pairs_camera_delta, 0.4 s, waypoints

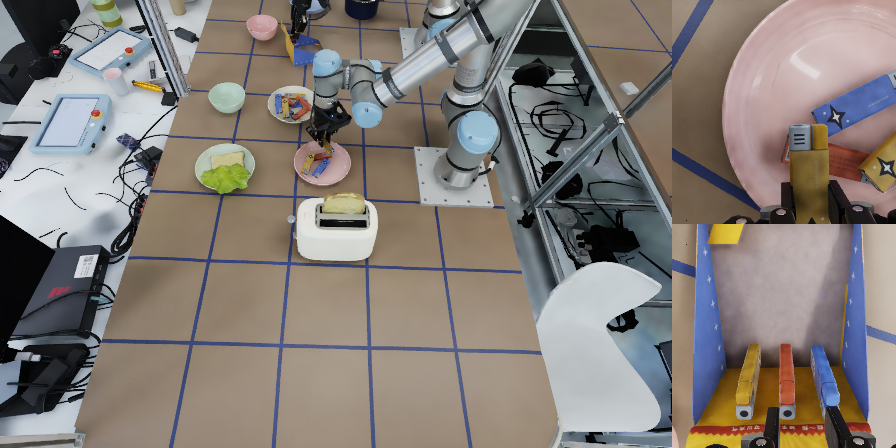R -166 -776 1440, -30 55 78, 33 83 -46, 32. L -41 -288 1234, -4 52 85, -83 46 -32, 25. Camera 999, 5 -49 -87

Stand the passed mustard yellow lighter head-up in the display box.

R: position x=+24 y=+26 z=-35 rotation rx=-8.7 ry=+1.5 rz=+3.3 grip=+3 | L: position x=-10 y=-53 z=+3 rotation rx=+10.5 ry=-13.0 rz=-25.7 grip=-24
